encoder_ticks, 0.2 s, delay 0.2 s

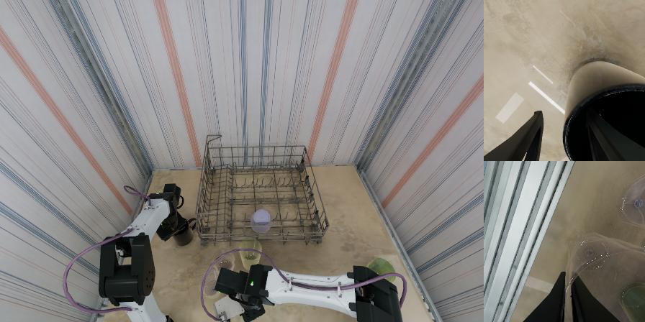R joints 75 107 78 -52 -3 -40, 94 63 81, -1 18 -98, 91 41 6, 7. L joints 1 105 76 -60 -11 -43, 338 347 84, 2 21 -98, 70 -70 -13, 39. Camera -57 44 898, 70 2 -72, -1 -100 -3
2898,3261,2937,1455,2008,1592,7,2062,3240,2916,1369,1919,1562,39

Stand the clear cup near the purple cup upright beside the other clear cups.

2898,3261,2937,1459,2008,1594,0,2062,3240,2916,1369,1919,1562,33
